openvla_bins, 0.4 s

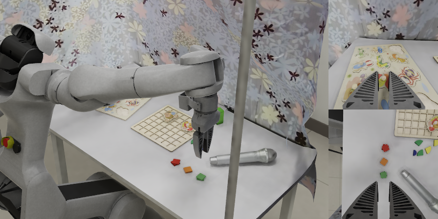R 129 141 1764, 0 82 57, 64 -44 64, 31. L -201 -63 2234, 52 11 85, 77 36 -52, 28. Camera 1235, 0 -82 -57

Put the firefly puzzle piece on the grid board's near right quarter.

128 128 128 128 128 128 65 128 127 128 128 128 128 6
